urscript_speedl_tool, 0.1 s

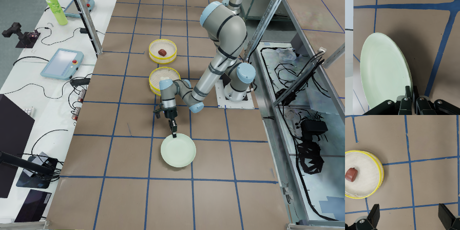R -5 673 1353, 0 100 0, 11 0 99, 89. L 54 963 409, 17 68 -71, -17 73 66, 6. Camera 1012, 4 87 49, 100 -5 0

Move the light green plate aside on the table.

speedl(in_tool([0.000, 0.000, 0.000, 0.00, 0.00, 0.00]), a=5) # right
rq_move(0) # right
speedl(in_tool([0.002, 0.007, 0.003, 0.00, 0.00, 0.00]), a=5) # left
rq_move(255) # left
